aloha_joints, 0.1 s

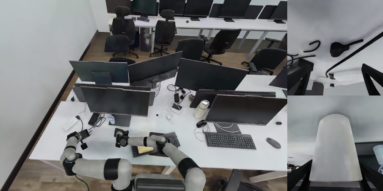R joints -50 -25 -92 -59 -68 15 -77, 432 247 82, 60 -11 -79, 17 98 -1, 71. L joints -42 75 -59 -64 -75 -30 -7, 371 602 73, 36 24 -90, -59 81 -1, 85. Camera -50 76 1176, 64 1 -77, 5 -100 3
[-0.734, 1.302, -1.030, -1.113, -1.303, -0.516, -0.129, 0.94, -0.877, -0.437, -1.598, -1.030, -1.180, 0.270, -1.350, 0.79]

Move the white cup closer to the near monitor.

[-0.734, 1.302, -1.030, -1.113, -1.303, -0.516, -0.129, 0.96, -0.867, -0.440, -1.600, -1.023, -1.185, 0.269, -1.336, 0.76]
